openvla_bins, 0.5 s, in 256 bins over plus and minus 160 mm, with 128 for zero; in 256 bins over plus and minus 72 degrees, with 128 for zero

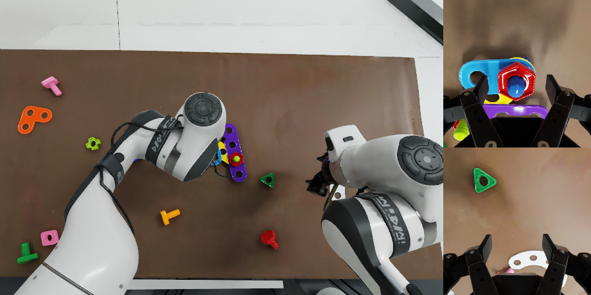R 272 70 632, -2 16 99, 51 -85 14, 74. L -41 -17 731, -2 16 99, -24 -96 15, 74. Camera 760, 2 -15 -99

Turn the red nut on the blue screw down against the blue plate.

128 128 128 128 128 128 215 128 128 128 128 128 128 215
